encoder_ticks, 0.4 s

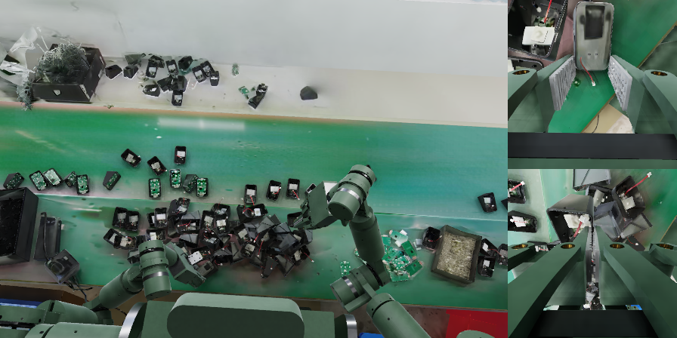R joints 144 -111 64 93 32 -134 -40, 380 -144 155, 2 28 -96, -99 -13 -6, 1. L joints -92 -96 160 -131 0 126 -19, 245 153 24, 6 -18 -98, -79 -61 7, 37. Camera 2 -18 1183, 47 1 -88, 6 -100 1
3681,786,2772,3104,2410,524,1593,1,1003,961,3872,556,2043,3479,1833,37

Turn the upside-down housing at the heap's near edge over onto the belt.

3779,845,2800,2894,2363,677,1591,0,1024,937,3862,537,2074,3512,1867,0
